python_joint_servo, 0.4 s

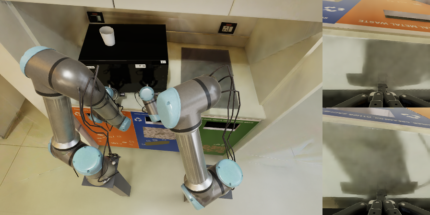R joints 123 -55 115 -183 -105 22, 522 109 19, 59 6 -81, -12 99 -1, 1. L joints 67 -69 148 -201 -73 -24, 497 320 21, 58 7 -81, -11 99 0, 0. Camera -187 -8 991, 53 2 -85, 8 -100 3
right.servo_j([2.148, -0.958, 2.005, -3.192, -1.841, 0.382])
right.gripper.move(0.001)
left.servo_j([1.166, -1.202, 2.576, -3.503, -1.278, -0.426])
left.gripper.move(0.000)

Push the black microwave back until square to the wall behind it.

right.servo_j([2.146, -0.955, 1.989, -3.197, -1.846, 0.383])
right.gripper.move(0.000)
left.servo_j([1.181, -1.200, 2.558, -3.511, -1.282, -0.410])
